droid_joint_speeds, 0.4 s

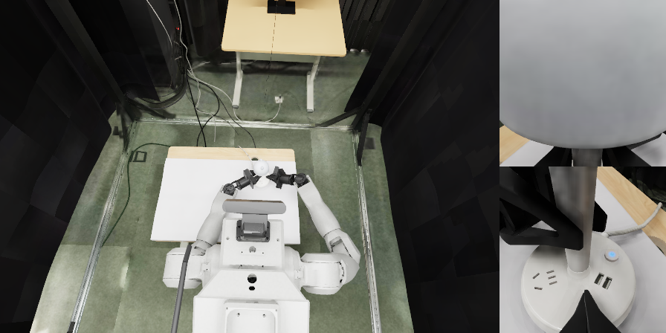R joints -12 -33 30 87 -14 -9 50, 565 -88 65, 28 85 -44, 95 -30 1, 0. L joints 1 9 -19 -86 9 -6 39, 573 -48 111, 54 -84 2, -84 -54 -1, 23. Camera -96 13 1485, 46 0 -89, 3 -100 1

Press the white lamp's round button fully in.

[-0.02, -0.03, -0.05, 0.13, -0.03, -0.15, 0.02, 1.00, 0.00, 0.00, 0.00, -0.01, 0.00, 0.02, 0.00, 0.32]
